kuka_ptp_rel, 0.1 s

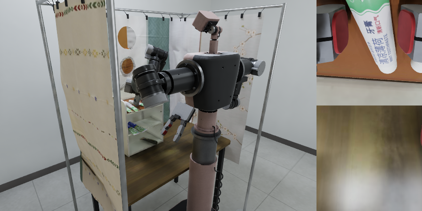R joints -86 96 90 -97 36 98 -86, 298 3 122, 0 66 -75, 100 0 1, 106. L joints -149 -114 -59 82 10 -116 -41, 505 99 339, 57 6 -82, -10 100 0, 51. Camera -596 848 805, 72 -60 -34, -64 -77 0

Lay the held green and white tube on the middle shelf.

R: GRIP(105.8)
L: PTP_REL {A1 0.09, A2 0.22, A3 0.01, A4 0.45, A5 -0.09, A6 -0.22, A7 -0.01}
L: GRIP(43.4)
